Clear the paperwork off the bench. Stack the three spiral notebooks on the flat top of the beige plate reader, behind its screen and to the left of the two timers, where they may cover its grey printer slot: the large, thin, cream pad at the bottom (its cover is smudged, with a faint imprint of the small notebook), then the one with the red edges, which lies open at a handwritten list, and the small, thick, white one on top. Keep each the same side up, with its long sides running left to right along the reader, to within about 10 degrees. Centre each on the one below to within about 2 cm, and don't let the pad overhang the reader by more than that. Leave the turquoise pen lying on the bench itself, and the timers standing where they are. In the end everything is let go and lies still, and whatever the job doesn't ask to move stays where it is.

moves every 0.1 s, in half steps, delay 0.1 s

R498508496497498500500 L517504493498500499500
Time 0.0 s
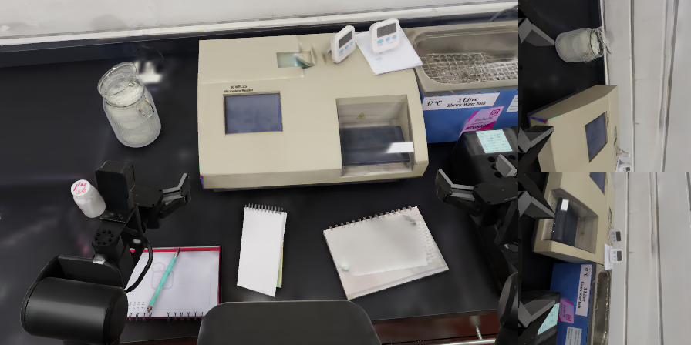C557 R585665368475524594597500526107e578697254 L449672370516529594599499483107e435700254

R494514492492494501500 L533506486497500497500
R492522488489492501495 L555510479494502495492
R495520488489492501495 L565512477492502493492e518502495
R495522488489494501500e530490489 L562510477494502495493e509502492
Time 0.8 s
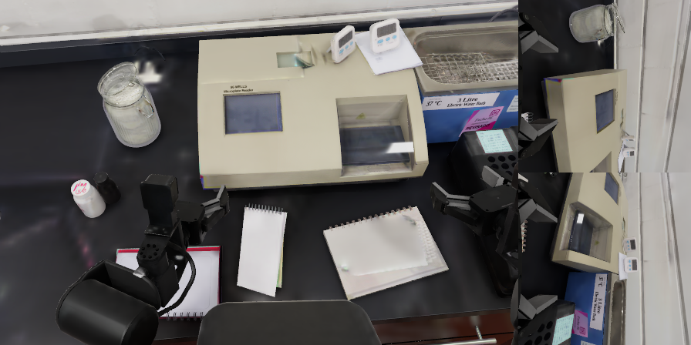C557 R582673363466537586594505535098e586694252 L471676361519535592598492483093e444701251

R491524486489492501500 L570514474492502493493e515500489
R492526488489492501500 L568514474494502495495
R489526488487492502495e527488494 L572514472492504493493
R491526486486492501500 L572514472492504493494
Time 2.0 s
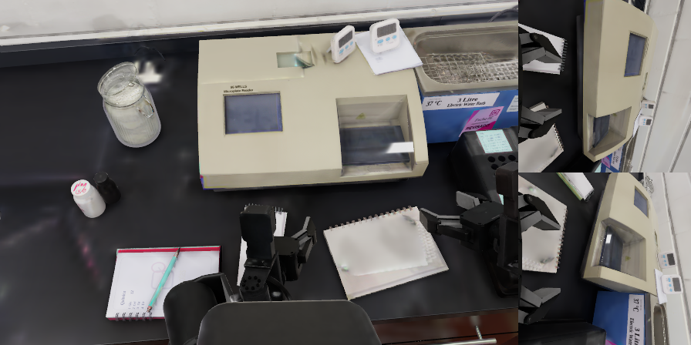C557 R577687355453556568587516547084e598688251 L512684346526546585596476484069e452700248

R491532486487492502500 L569522475494504495495e499500510
R492534488487492502500 L564526476495502496500
R492528491492494501500e521486491 L557528478495502496500
R495524493493496499500e518488489 L545530481494502498500e491502513
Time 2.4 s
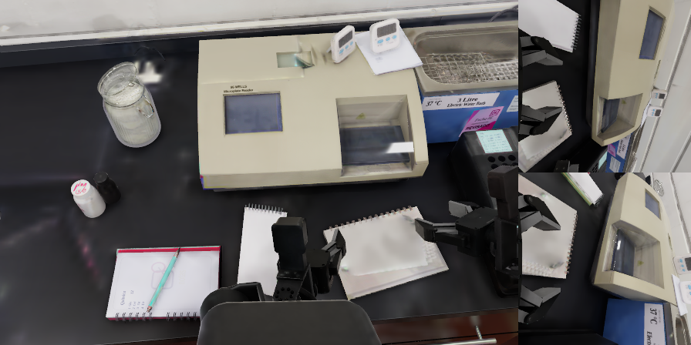C557 R574693353448560561583521551084e601687250 L525689341528547583595472484065e453700249

R502522494 L537528485494502498500e482502521
R498518496497498500500 L526520491
R498514496 L521516491
R498510496497498500500 L512510495e482500524
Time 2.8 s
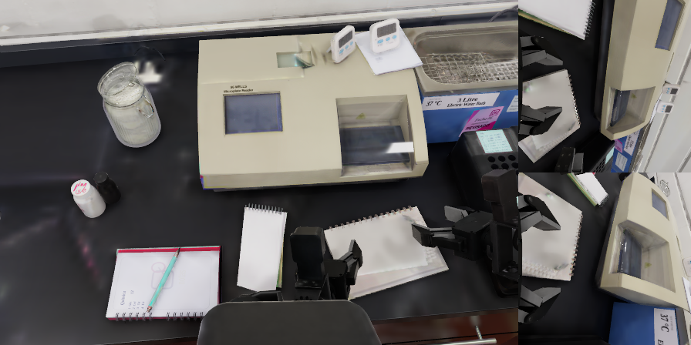C557 R575696353448561559583521551084e602686248 L530693339529549582594471484065e451701252

R498508496 L512510495498500499500e474500533
R498508499 L510508498
R498510499497500500500e513490498 L511508496
R500510497e514490496 L511510496498502499500e486498522
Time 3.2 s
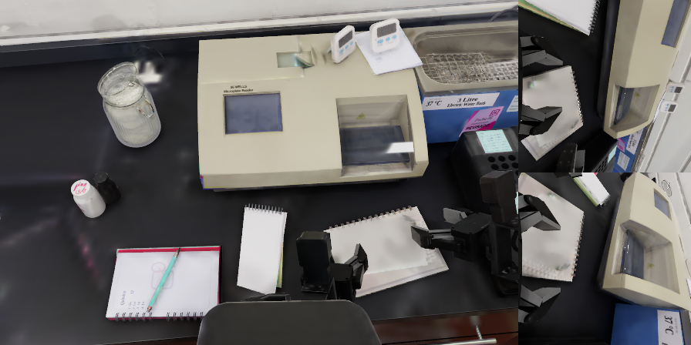C557 R574697352447562558582522552084e603685248 L533695338529550582594470484065e449701256

R505510497496500499500 L511508496e484498528
R501508498 L508508499
R500504500 L507506498
L501502498
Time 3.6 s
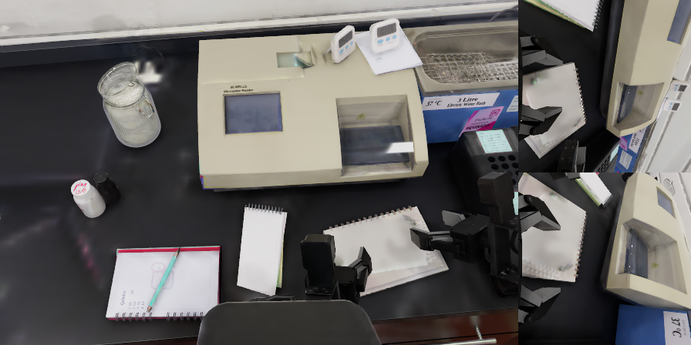C557 R574698352447563557583523551084e604684247 L535697337530550581594469484065e447700258

hold
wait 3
R500518494 L505518497
R502534489 L509536492
R499548483 L511548491
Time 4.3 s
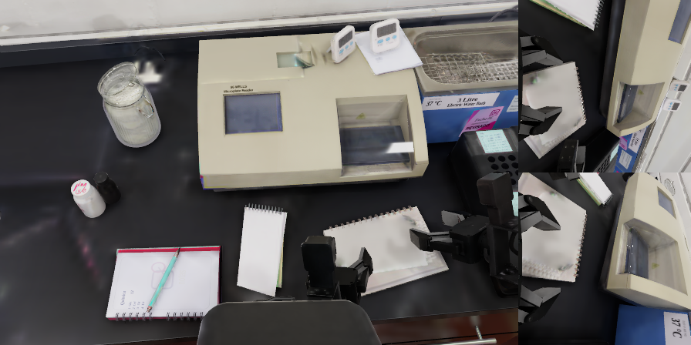C557 R575701351447563557583522552084e604684245 L535700337531549581594469484065e446700258

R496548486 L509548492e480498511
R494540489 L508540497e479498521
R494532492 L507530501
R491524495 L509520502
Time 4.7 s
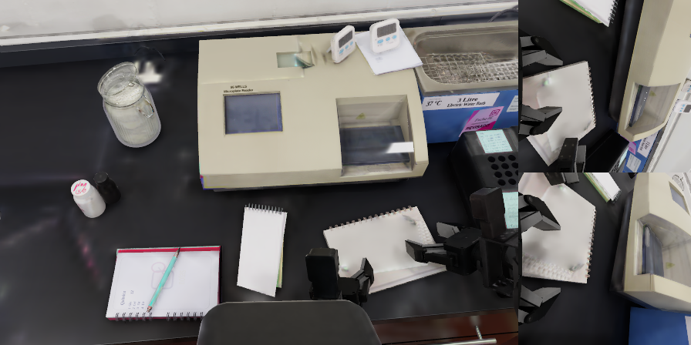C557 R574708350447563557583523552084e602685241 L537707336531550581594469484065e444700259

R491520495 L509516502
R484510494 L516516503e502498525
R478510489 L521514503e505496534
R472508486 L523514501
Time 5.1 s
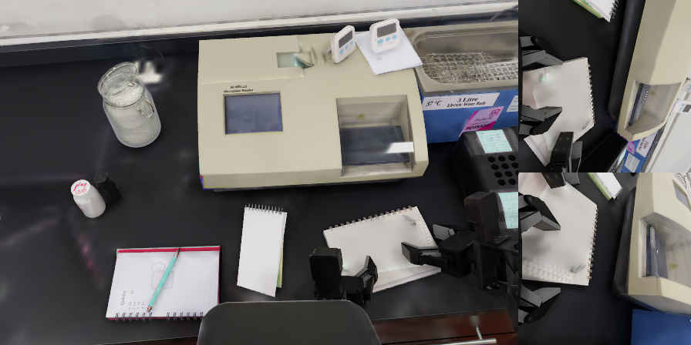C557 R572709349448562558583521551084e601686239 L540707338531548582593468484065e445700262

R472508486 L521516500
R472502486 L517508496
R500500500500500500500 L500500500500500500500
R500500500 L500500500
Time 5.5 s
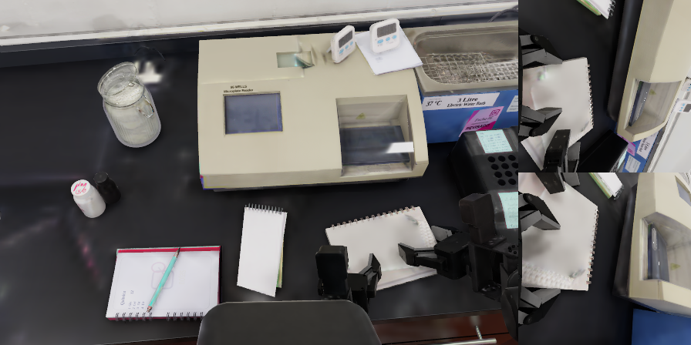C557 R572710350451564559585520549086e600686239 L541707339529549583594469485067e446700264

R494500498 L500512497
R494500498 L500512497
R493500496 L501510496
R493500496 L501510496
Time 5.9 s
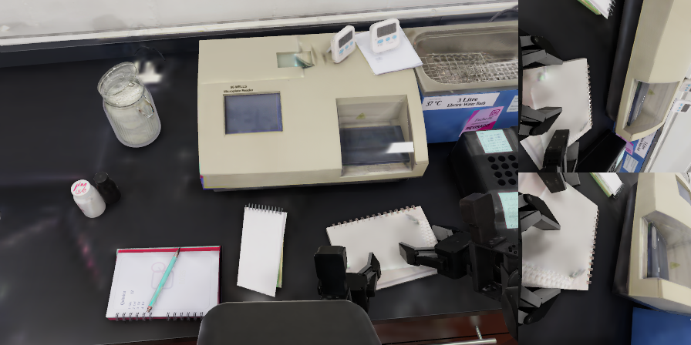C557 R572710350451564560585519549085e600686239 L540707339529547583594468485065e446700264

R493500496 L501510496
R488500492497498503500 L505512494496502505500
R482498490498496506500 L509512492495504503500
R479498490498494506500 L512510489495506503500
R476498487498494506500 L513510488495508503500e494496522
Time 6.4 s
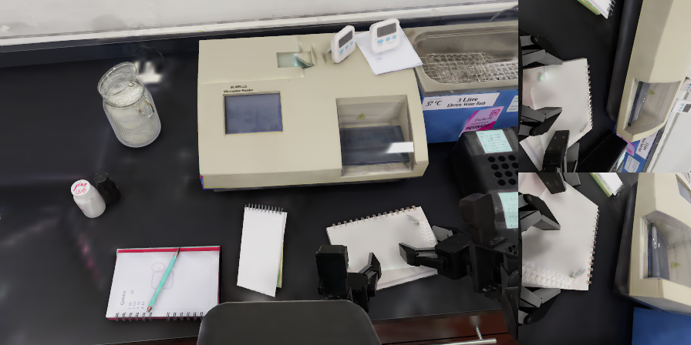C557 R572710349451564559585520549085e600686239 L540707339529549583594470485066e446700265

R474498488496494507500 L513510488494506500500e493496523
R472498486498494509500 L516510488497506500500
R472494489498494509500 L515508486497506500500
R472490489499492507500 L515506486497506500500
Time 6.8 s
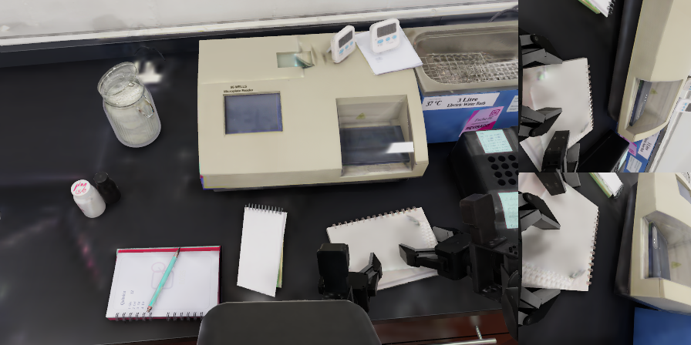C557 R572710349451564559585521548086e600687239 L541708339529550582594470485068e446699268

R472482489499492507500 L513496488497506500507
R474474490499492507500 L513488488497506500500e500496518
R474466493500492506500 L515476489497506497500e502494523
R476462495500494506500 L515464495
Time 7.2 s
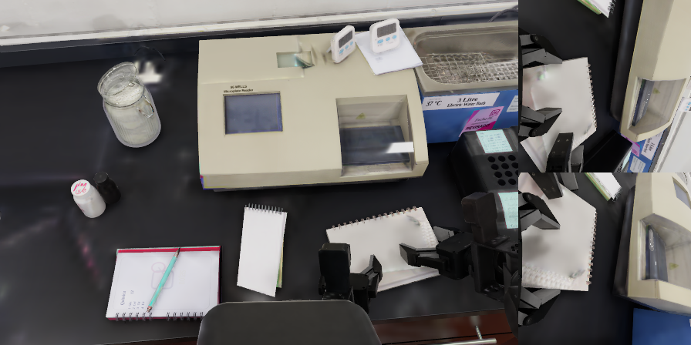C557 R572707348451565558585521548086e600686241 L541707338529552581595471485068e446699269

R476464495500494506500e514492512 L515462495
R476470495500494506500e516490509 L515466495
R480482493500492506506 L518476495
R477490493500492506500 L517484496
